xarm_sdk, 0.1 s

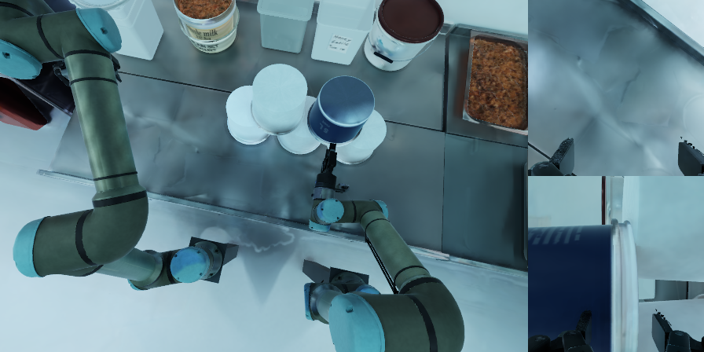R 529 -115 188, 100 0 -3, -3 0 -100, 56. L 483 640 454, 0 0 -100, -59 81 0, 88. Camera 136 73 1110, 24 5 -97, 20 -98 0
right.set_servo_cartesian([528.7, -115.1, 188.4, -92.0, 0.1, -90.2])
right.set_gripper_position(540)
left.set_servo_cartesian([482.8, 640.5, 454.3, -179.8, -0.2, -144.0])
left.set_gripper_position(850)

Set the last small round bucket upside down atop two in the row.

right.set_servo_cartesian([488.3, -114.7, 195.3, -92.0, 0.1, -89.8])
right.set_gripper_position(850)
left.set_servo_cartesian([482.7, 640.6, 454.2, -179.8, -0.2, -144.0])
